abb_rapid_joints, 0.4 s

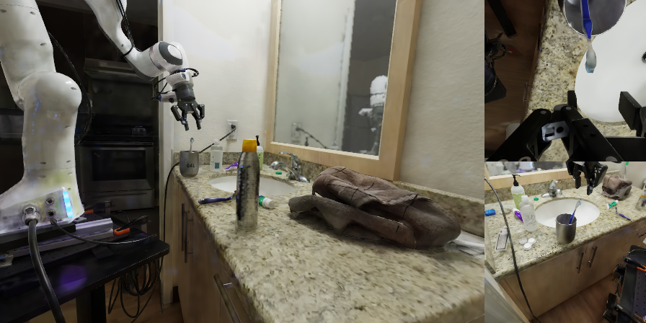R joints -1 -16 0 -139 -24 122 119, 449 -76 213, 1 -34 -94, 95 -29 11, 49. Camera -213 -811 219, 80 58 -14, 59 -80 4
MoveAbsJ [-1.0,-16.0,0.4,-139.2,-23.7,122.3,118.7], vmax, fine, tool0;
g_MoveTo 48.7;

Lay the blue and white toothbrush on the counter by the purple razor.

MoveAbsJ [0.2,-15.1,2.2,-137.5,-22.7,119.8,121.0], vmax, fine, tool0;
g_MoveTo 48.9;
